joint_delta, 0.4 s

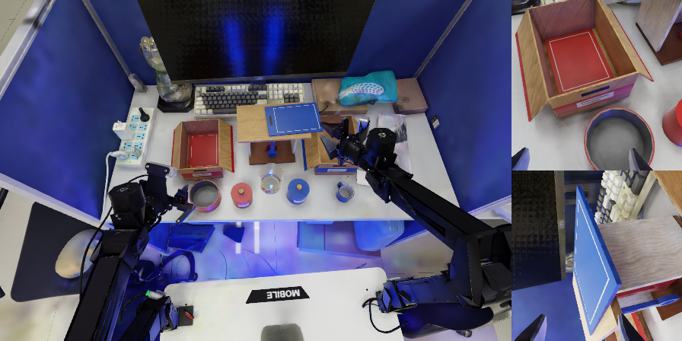R joints 8 89 51 21 -24 84, 456 -170 202, 81 51 -30, -27 -14 -95, 46. L joints 0 58 42 -20 14 12, 327 261 186, 76 -26 -59, -33 -94 -1, 62. Camera 36 48 833, 44 -2 -90, -7 -100 -2

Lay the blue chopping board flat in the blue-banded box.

R334713726445049346494 L498501499503507498499
